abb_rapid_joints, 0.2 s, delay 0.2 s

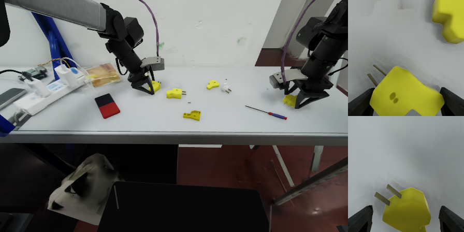R joints 3 120 82 -51 1 -86, 383 -381 23, 1 -1 -100, 100 -2 1, 66. L joints -25 145 118 -49 26 58, 456 110 17, 2 -48 -87, -100 -7 2, 65. Camera -6 4 338, 69 3 -72, 3 -100 -2
T_ROB_R: MoveAbsJ [3.1,119.9,81.5,-51.0,0.7,-85.5], vmax, fine, tool0;
T_ROB_R: g_MoveTo 65.5;
T_ROB_L: MoveAbsJ [-24.8,144.7,117.7,-48.9,25.6,57.8], vmax, fine, tool0;
T_ROB_L: g_MoveTo 64.8;

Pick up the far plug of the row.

T_ROB_R: MoveAbsJ [3.7,114.3,85.8,-59.5,-1.1,-84.8], vmax, fine, tool0;
T_ROB_R: g_MoveTo 66.5;
T_ROB_L: MoveAbsJ [-24.4,141.4,123.6,-59.7,27.4,57.6], vmax, fine, tool0;
T_ROB_L: g_MoveTo 54.2;
